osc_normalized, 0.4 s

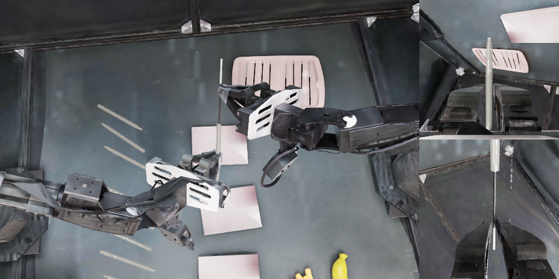R 117 -33 295, 55 71 -43, -46 69 55, 2. L 29 -8 203, 53 -60 -60, 48 79 -38, 8. Camera -184 14 937, 32 -2 -95, -10 -100 -1

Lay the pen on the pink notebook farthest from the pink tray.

[-0.002, 0.000, -0.002, 0.000, 0.000, 0.000, 1.00, 0.000, 0.000, 0.000, 0.000, 0.000, 0.000, 1.00]
